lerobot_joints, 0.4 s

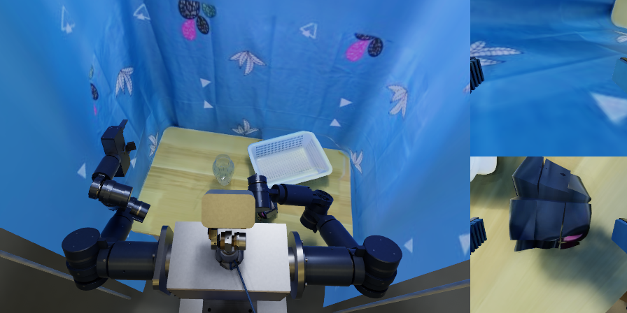R joints 152 -107 18 92 53 -125 -22, 314 -129 125, 15 -16 -98, -89 -45 -6, 92. L joints 31 91 -63 -134 7 127 68, 465 405 406, 93 3 -37, -37 1 -93, 92. Camera -171 -23 1284, 53 2 -85, 3 -100 -1
{"right_j1.pos": 152.4, "right_j2.pos": -106.7, "right_j3.pos": 18.1, "right_j4.pos": 92.2, "right_j5.pos": 53.4, "right_j6.pos": -125.1, "right_j7.pos": -22.1, "right_grip.pos": 100, "left_j1.pos": 30.6, "left_j2.pos": 90.5, "left_j3.pos": -63.0, "left_j4.pos": -133.6, "left_j5.pos": 7.1, "left_j6.pos": 126.6, "left_j7.pos": 68.3, "left_grip.pos": 100}

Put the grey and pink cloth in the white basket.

{"right_j1.pos": 152.1, "right_j2.pos": -107.4, "right_j3.pos": 16.2, "right_j4.pos": 90.8, "right_j5.pos": 52.4, "right_j6.pos": -125.3, "right_j7.pos": -20.2, "right_grip.pos": 100, "left_j1.pos": 31.1, "left_j2.pos": 90.1, "left_j3.pos": -63.6, "left_j4.pos": -133.7, "left_j5.pos": 6.8, "left_j6.pos": 125.9, "left_j7.pos": 68.6, "left_grip.pos": 99}
